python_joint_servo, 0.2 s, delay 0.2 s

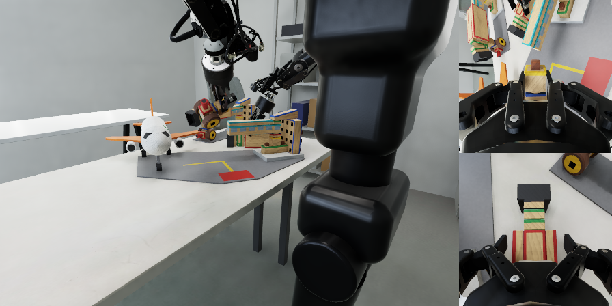R joints 62 -29 -2 40 -110 19 31, 497 -279 57, 39 31 -86, 65 -76 2, 86. L joints -92 34 19 -111 130 -22 5, 367 31 213, 43 -56 -71, -78 17 -61, 31. Camera -131 587 296, 62 -73 -29, -77 -64 0
right.servo_j([1.088, -0.505, -0.038, 0.699, -1.914, 0.328, 0.548])
right.gripper.move(0.086)
left.servo_j([-1.612, 0.600, 0.329, -1.932, 2.264, -0.391, 0.080])
left.gripper.move(0.031)

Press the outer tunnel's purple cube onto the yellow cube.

right.servo_j([1.072, -0.457, -0.044, 0.624, -1.921, 0.304, 0.572])
right.gripper.move(0.088)
left.gripper.move(0.000)
